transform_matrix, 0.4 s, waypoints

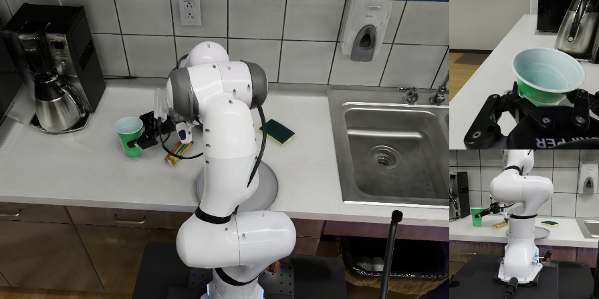R 494 397 73, -20 91 -37, 98 21 -3, 78. Camera -498 -28 1121, 68 7 -73, 10 -100 0
matrix: -0.051 0.978 -0.201 0.494 0.367 0.205 0.907 0.397 0.929 -0.027 -0.370 0.073; gripper: 0.078

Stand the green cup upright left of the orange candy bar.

matrix: -0.065 0.985 -0.162 0.502 0.372 0.174 0.912 0.402 0.926 -0.001 -0.378 0.055; gripper: 0.079
